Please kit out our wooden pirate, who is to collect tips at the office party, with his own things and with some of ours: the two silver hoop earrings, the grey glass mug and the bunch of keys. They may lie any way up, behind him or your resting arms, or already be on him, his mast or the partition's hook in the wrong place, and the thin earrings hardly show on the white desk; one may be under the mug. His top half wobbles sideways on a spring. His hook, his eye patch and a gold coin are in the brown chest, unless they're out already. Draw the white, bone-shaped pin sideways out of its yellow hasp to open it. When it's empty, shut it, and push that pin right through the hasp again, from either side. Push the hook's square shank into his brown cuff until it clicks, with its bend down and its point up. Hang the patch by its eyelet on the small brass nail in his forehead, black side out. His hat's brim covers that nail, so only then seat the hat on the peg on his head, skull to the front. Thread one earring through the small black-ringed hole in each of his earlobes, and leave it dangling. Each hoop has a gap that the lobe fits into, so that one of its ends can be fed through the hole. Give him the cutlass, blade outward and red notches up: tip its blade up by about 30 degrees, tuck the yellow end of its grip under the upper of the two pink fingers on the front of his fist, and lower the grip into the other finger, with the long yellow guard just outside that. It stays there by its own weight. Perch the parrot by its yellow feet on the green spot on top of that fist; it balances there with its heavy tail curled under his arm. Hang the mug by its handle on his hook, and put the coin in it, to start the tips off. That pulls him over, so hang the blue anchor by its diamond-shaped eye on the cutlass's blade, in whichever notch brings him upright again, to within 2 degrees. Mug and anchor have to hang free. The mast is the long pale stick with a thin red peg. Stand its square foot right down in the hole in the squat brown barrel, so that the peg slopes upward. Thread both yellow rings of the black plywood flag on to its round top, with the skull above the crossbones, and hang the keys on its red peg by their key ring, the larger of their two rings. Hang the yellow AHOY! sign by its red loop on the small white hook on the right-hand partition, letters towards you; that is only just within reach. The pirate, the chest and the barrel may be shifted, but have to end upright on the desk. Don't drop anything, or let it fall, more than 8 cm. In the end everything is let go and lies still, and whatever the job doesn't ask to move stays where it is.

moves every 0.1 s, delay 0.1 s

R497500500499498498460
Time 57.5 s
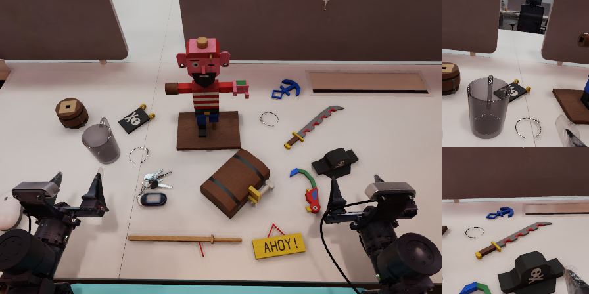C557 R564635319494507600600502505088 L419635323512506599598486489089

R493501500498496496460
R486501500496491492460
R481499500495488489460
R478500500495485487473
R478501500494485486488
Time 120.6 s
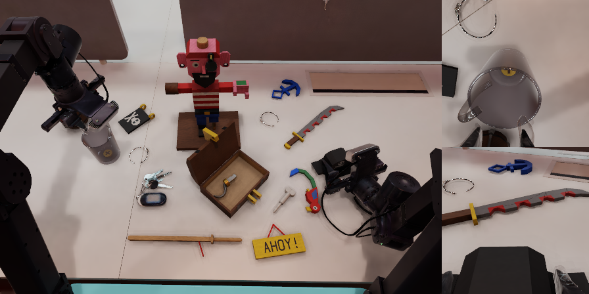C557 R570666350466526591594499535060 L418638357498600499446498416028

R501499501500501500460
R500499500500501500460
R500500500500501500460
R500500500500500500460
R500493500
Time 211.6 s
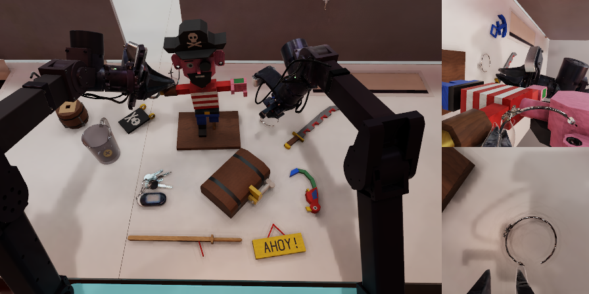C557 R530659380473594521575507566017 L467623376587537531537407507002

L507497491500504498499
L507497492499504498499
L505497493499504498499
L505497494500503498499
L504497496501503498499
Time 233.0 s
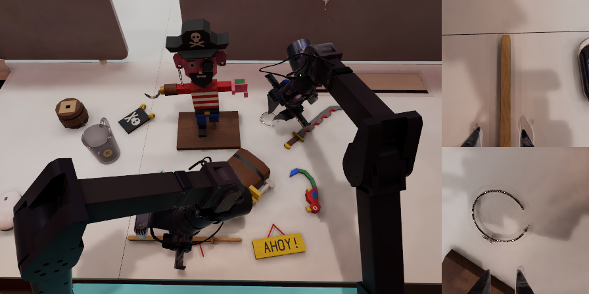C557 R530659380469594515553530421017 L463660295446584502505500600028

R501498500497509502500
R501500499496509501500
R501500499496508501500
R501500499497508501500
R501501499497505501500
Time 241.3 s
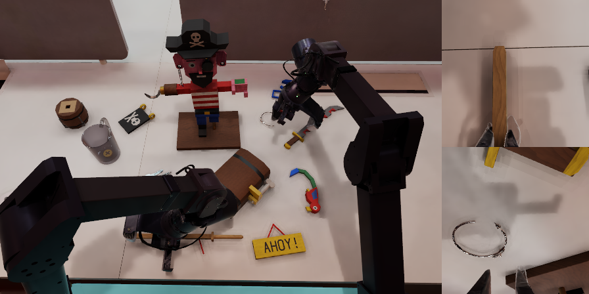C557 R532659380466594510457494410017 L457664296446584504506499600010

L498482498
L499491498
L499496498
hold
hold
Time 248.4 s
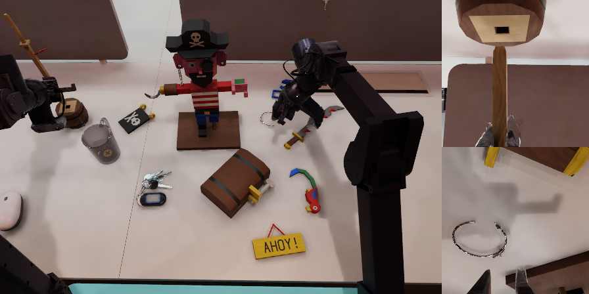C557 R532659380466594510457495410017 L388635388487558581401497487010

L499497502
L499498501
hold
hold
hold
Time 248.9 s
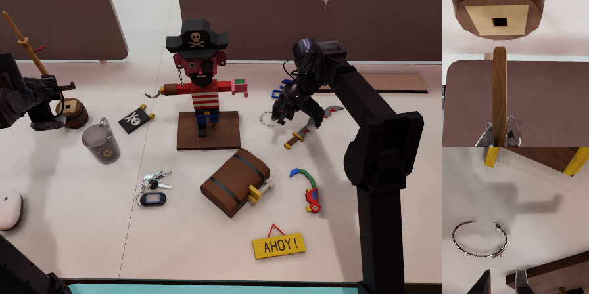C557 R532659380466594510457495410017 L387635389487557581401497486010

hold
L500503500
L500507500501501500491
L500508500
L500510499500502500491
L501509500
L500508499
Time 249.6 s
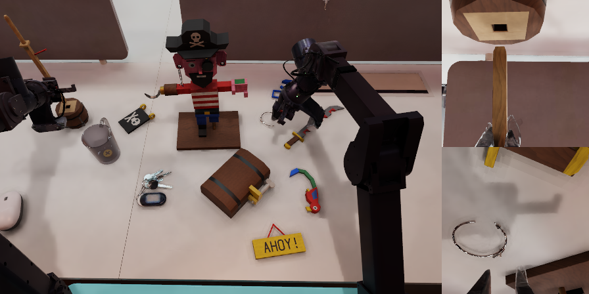C557 R532659380466594510457495410017 L387637389488556582401497488010

L501506499
L501503499
L501503499
L501503499
L501503499
L500502499
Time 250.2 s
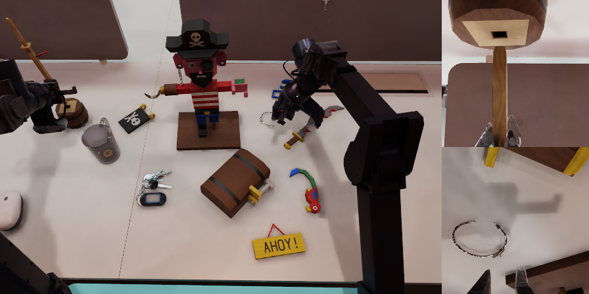C557 R532659380466594510457495410017 L387638389489556582401497488010

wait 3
L500503500
L500506500
L500507500500501499491
L500506501
L499505501
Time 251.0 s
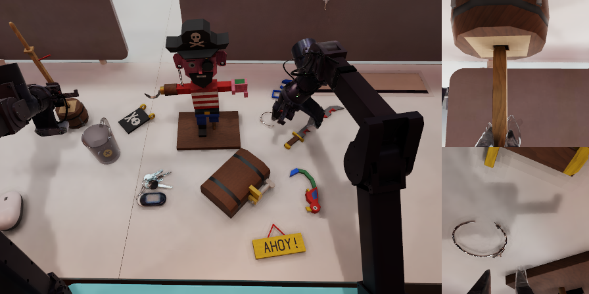C557 R532659380466594510457495410017 L388641389490557582401498489010

L499505500
L499507500
L499509501
L500510501
L500510501
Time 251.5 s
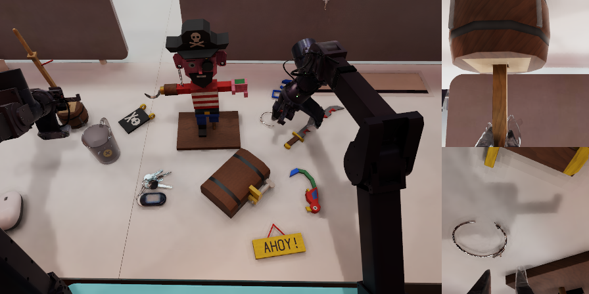C557 R532659380466594510457495410017 L387645389490557582401498489010

L500506501
L500506501
L500506501
L500507501
L500504501
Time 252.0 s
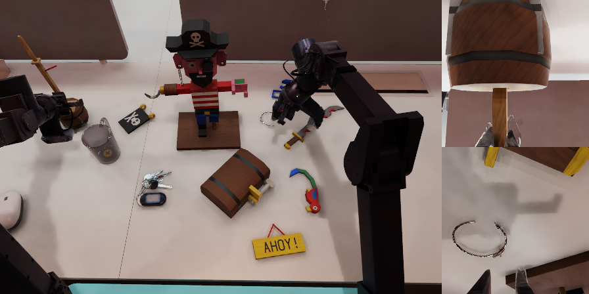C557 R532659380466594510457495410017 L387649389490557582401498489010

L500503501
L500505500
L500506500
L500503501
hold
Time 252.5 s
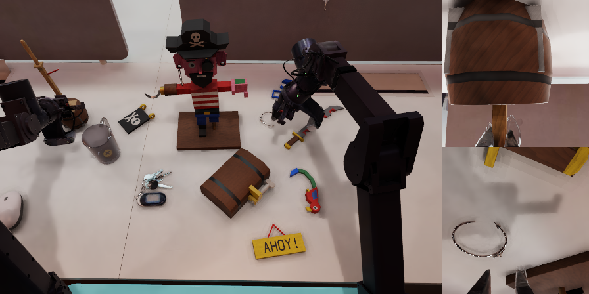C557 R532659380466594510457495410017 L387651389490556582401498489010

hold
hold
L500501500499500500514
L500501500499500500514
L500500500499500500511
hold
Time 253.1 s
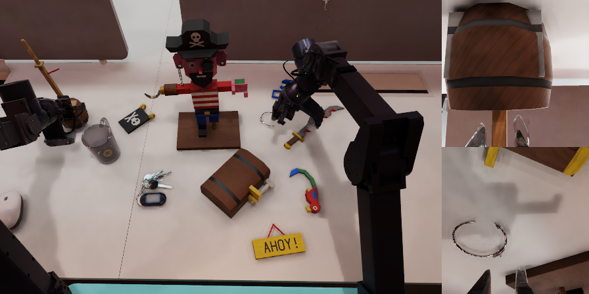C557 R532659380466594510457495410017 L387652389490557582401498489022

hold
hold
hold
L500496495
L501493491
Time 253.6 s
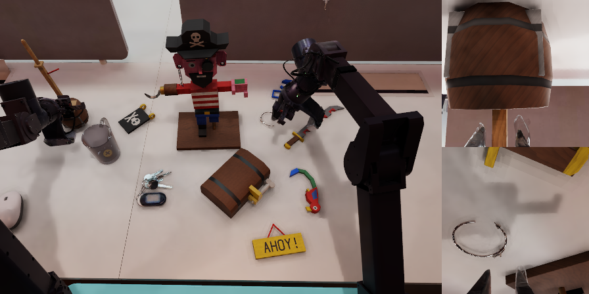C557 R532659380466594510457495410017 L388651388490557581401498489023

L502488483
L501486478
L501488480
L501491484
L501497491
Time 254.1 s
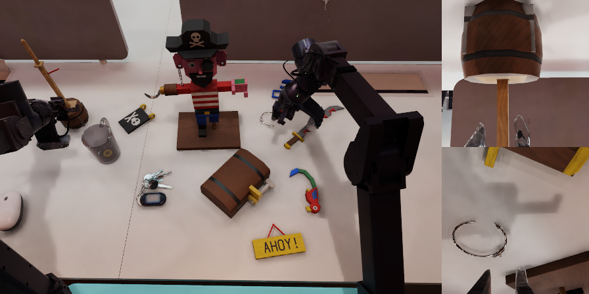C557 R532659380466594510457495410017 L388645381490557582401497489023

L500500496
L500501498
L500501498
L500501498
hold
hold
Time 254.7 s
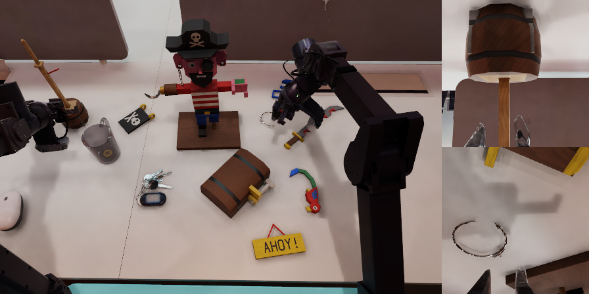C557 R532659380466594510457495410017 L388645380490557582401498489023

hold
R497507501
R495514502501500499500
R493522503
R491526504
R493521505
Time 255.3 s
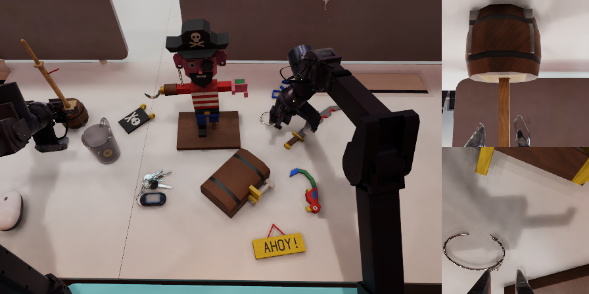C557 R530665380466594511458495410017 L388645380490557582401498489023

R496517504
R498513503
R499511502
R500511501
R500511501
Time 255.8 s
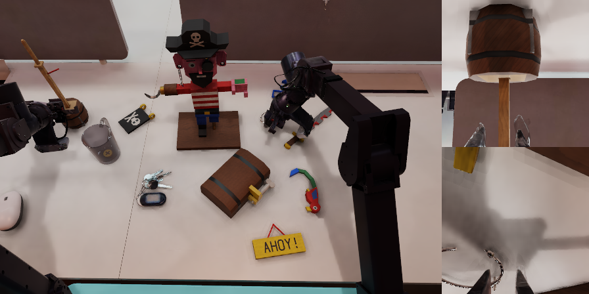C557 R528670381466593512458496409017 L388645380490557582401498489023

R500509501
R501507500
R501506500
R502506500
R502506500500500498483
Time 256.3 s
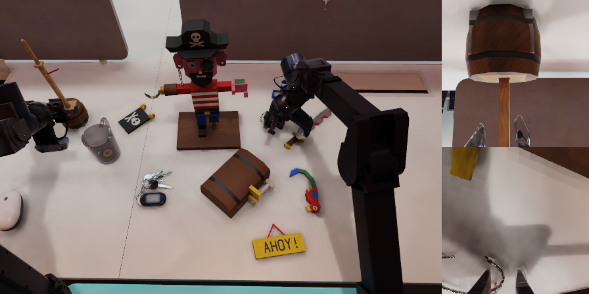C557 R528670381466593512458496410017 L388645380490557582401498489023

R501506500499500498483
R500505497498500499493
R500505496
R500505496
R500505496
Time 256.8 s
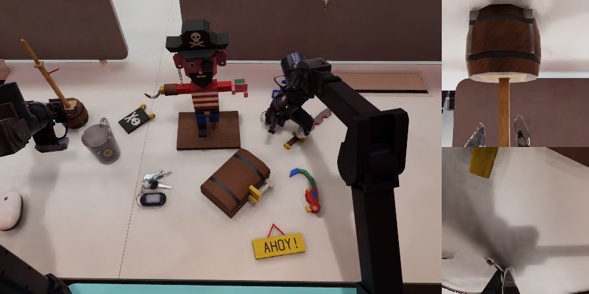C557 R528670383467593514457498410002 L388645380490557582401498489023

R500498496
R500491496
R500480496
R501468501
R501467505503501500499
R501472505503501500499
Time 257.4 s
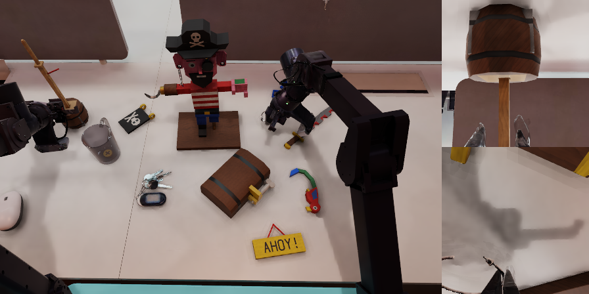C557 R528665380468594509458494410002 L388645380490557582401498489023

R501482504503501500499
R500489505503500501499
R501492506503500501499
R501491507504500501499
R500492506504500501499
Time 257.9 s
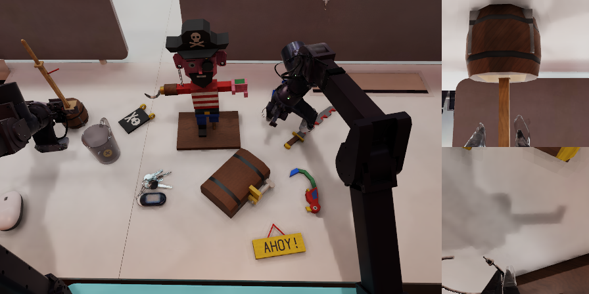C557 R528662379469595508457494410002 L388645380490557582401498489023

R500492506504500501499
R500492505503500501499
R500492504
R500494503
R500497500
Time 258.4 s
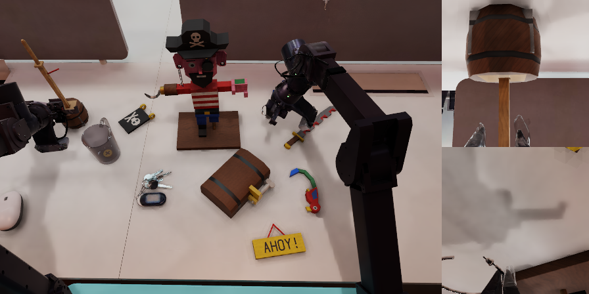C557 R528660381468594511457496410002 L388645380490557582401498489023

hold
hold
hold
hold
R500498499502497500499 L503500497499501502487
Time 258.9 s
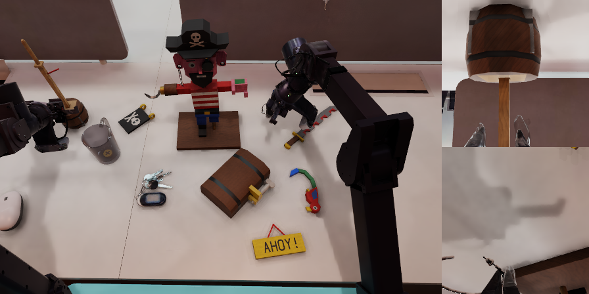C557 R528659381468594511457496410002 L388645380490557582401498489023

R500496498504495500499 L507499495497503505487
R499489497508490500499 L513498490495506510493
R498485496511486501499 L518497487493509513500
R499483494512483500499 L521497485492511516500
R499484494513482500499 L521499485492512517500
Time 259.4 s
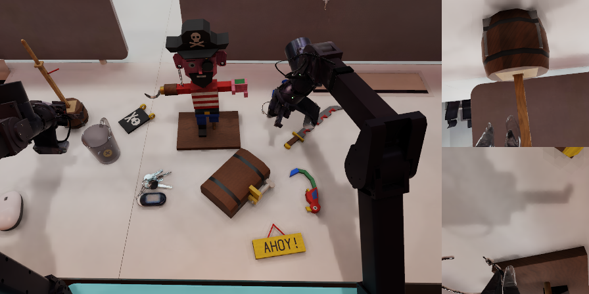C557 R528655378465592515473506404002 L395643375490561579401483501010

R500485494514481499499 L522500485492513517500
R500485494514481499499 L521500485492513517500
R501486494514481498499 L521499486493514517500
R501486493514482498499 L521500487493514517500
R501487494514482497499 L520501487493514517500
